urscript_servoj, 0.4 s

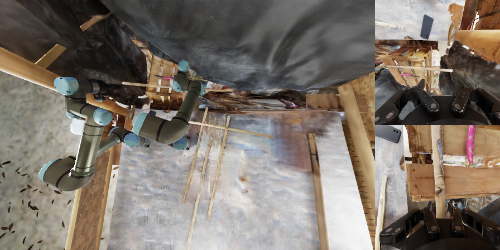R joints 74 -84 109 -117 -87 77, 526 -204 164, 5 5 -100, 100 -3 5, 50. L joints 72 -127 111 -103 -82 -16, 374 271 420, 48 0 -88, -1 100 0, 88. Camera 21 -292 1103, 15 4 -99, 6 -100 -3
servoj([1.2929, -1.4714, 1.9071, -2.0463, -1.5165, 1.3425]) # right
rq_move(110) # right
servoj([1.2550, -2.2152, 1.9444, -1.7957, -1.4226, -0.2791]) # left
rq_move(0) # left

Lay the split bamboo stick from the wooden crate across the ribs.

servoj([1.2923, -1.4731, 1.9118, -2.0498, -1.5164, 1.3418]) # right
rq_move(254) # right
